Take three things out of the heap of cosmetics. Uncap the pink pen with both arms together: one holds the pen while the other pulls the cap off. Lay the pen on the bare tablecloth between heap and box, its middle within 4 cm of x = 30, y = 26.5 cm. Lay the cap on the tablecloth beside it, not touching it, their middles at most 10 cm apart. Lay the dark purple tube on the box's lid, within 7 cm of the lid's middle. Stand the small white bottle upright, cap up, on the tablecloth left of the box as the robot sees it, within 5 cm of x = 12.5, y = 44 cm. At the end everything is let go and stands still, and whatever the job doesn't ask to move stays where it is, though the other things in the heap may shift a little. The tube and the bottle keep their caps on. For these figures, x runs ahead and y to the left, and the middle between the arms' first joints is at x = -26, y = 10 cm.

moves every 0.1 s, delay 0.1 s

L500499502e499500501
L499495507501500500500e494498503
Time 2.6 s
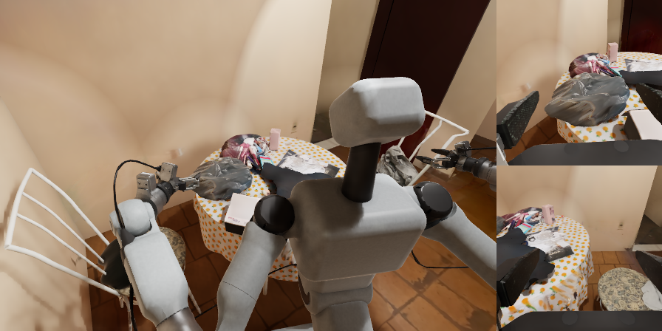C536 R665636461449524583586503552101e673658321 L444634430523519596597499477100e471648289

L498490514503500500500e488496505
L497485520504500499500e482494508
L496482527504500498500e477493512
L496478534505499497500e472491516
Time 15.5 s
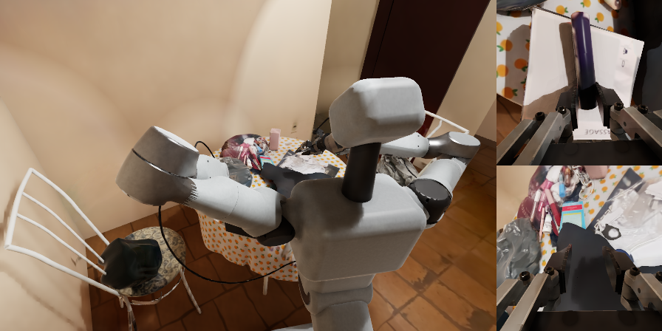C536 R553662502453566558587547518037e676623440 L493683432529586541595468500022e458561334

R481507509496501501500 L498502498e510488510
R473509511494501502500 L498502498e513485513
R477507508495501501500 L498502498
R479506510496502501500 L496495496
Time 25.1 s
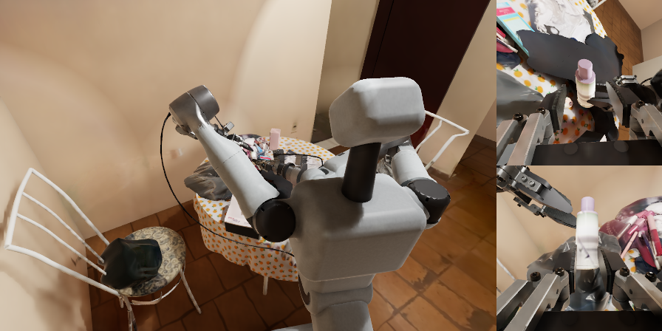C536 R503660485430519568570535562025e636625462 L497654488581558513557432454045e459568406

Re502507499 L517509500e497503501
Re502507499 L512506500e496503499
L505502500500500499460
L502501499500500500460
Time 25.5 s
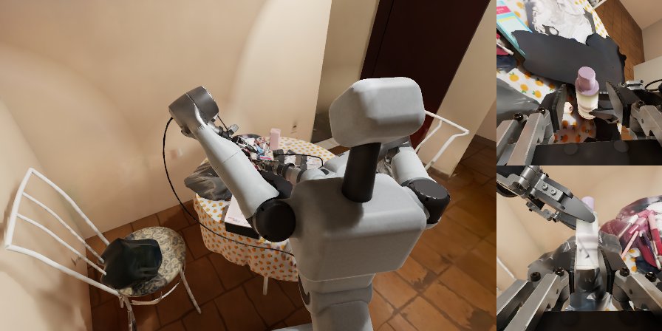C536 R503660485429519568570536562025e637626462 L502657489581558513556432454040e459569407

L501500499500500500465
L501499500500500500476
L501499500500500500476
L501500500500500500477
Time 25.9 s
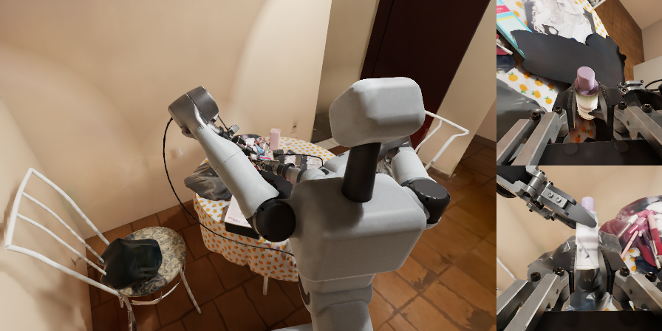C536 R503660485430519568570536562025e637627462 L502657489581558513556432454024e459569407

R501499500500500500522
R501500500500500500522
R500500500500500500519
R500501499500500500506
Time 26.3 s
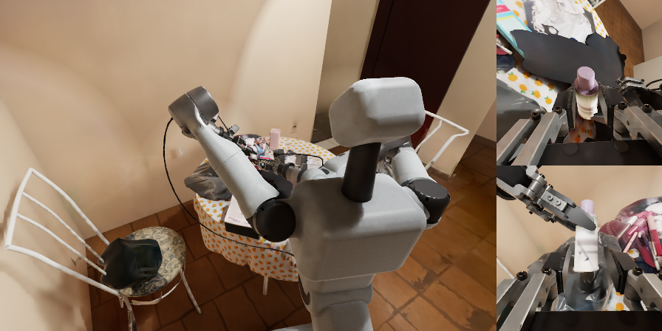C536 R503659485430519568570535562042e637627462 L502657489581558513556432454024e459569407

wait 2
R499502499
R510498489
R521495480
R517495482
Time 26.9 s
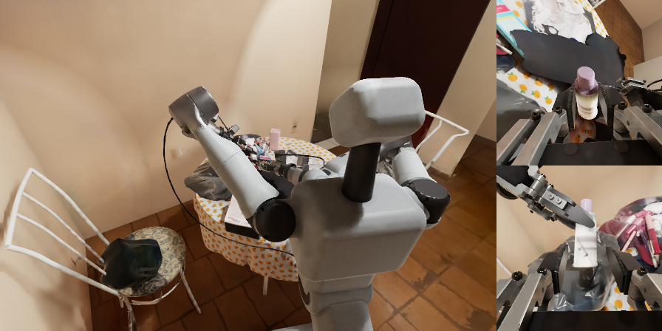C536 R506659483430519569570535562045e639627461 L502657489581558513556432454024e458569406

R518497493497499502484 L490502490507499502490
R524498502495499504484 L479505479513498505490
R523498505495500504489 L480504477510498504490
R520499508494499505500e537507482 L483504476511498504490
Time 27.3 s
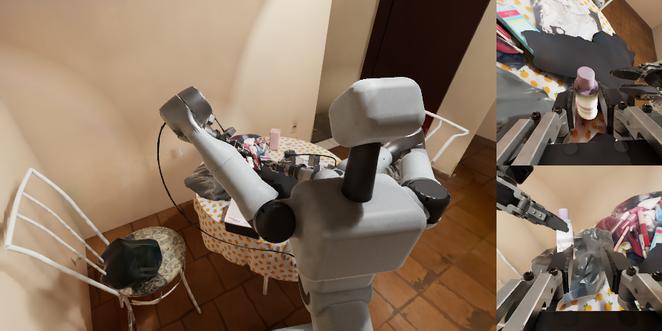C536 R514658480428520567568540561032e650626458 L497659484578559521560440447024e455567397

R521500513493498506500e542507478 L479506475514497505490e478499448
R521501514494500505500 L482505477510498503490e481502455
R520500514495500505500 L484504477511498504490
R521501515493498506500 L479505476514498506490
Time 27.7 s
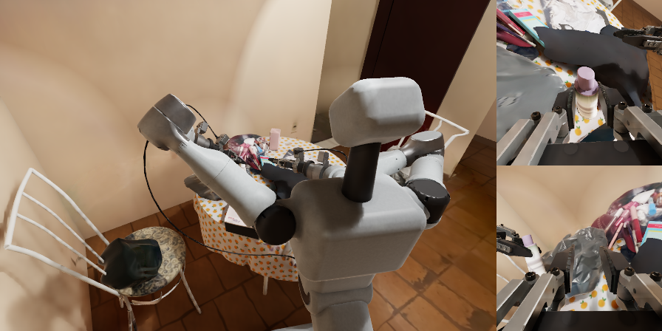C536 R522659484425520563563551558031e664628450 L489661476573560533566454440024e448566380

R520502515494500504500 L484504477511498503490
R523500518494500505500e526494478 L484507478512497504490
R526500517492498507500e530492472 L480510476515497506490
R524501519495501504500 L487508481510498503490
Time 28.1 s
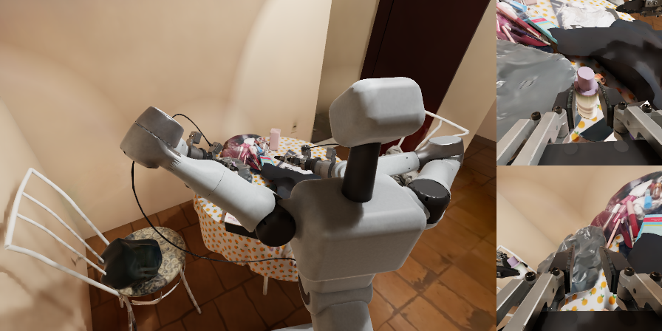C536 R530659489421520559556562555031e675628441 L481664467567557548571472435024e445567364

R520501516495500504500 L488513483507498502490
R521501514493498506500 L483519482509499504490
R528502522493500506500 L481523478509498504490
R527502520492499506500e516493479 L483525482509498503490
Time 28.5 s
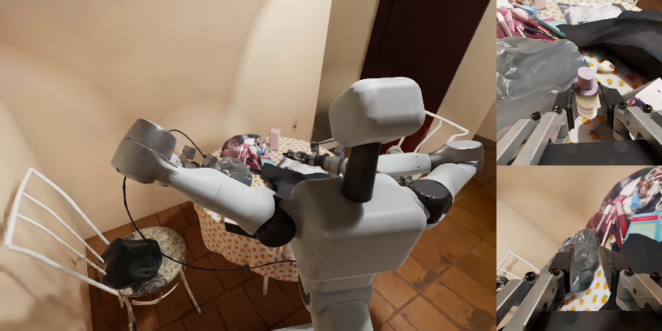C536 R539660495419519555551571549031e684627431 L475669460562553557573485434024e444569355

R528501521491499507500e514492480 L486529484509498503490
R529501522493500506500 L488530486507498503490
R521502517495500504500 L492522489504499501490
R510501509 L496519494
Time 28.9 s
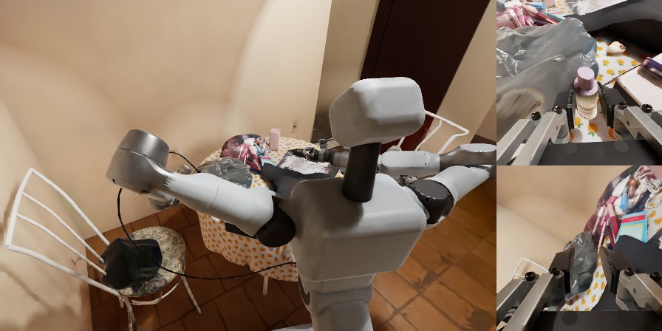C536 R549661502416518551542580542031e689625424 L469679455558549565576496435024e441574352

R503500503 L497520496501500501490e489518495
L499518497e489519493
L499513499
L499510500
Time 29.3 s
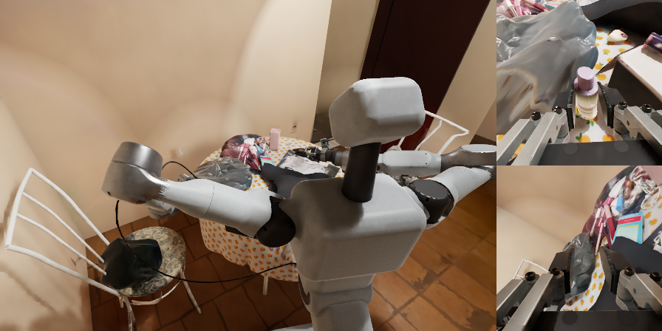C536 R550661504416518551542581541031e689625423 L468686453558548566576497435024e437579351

L499509499
L500509499
Re499495501 L500508499e495512493
Re499494502 L501507499e495512492
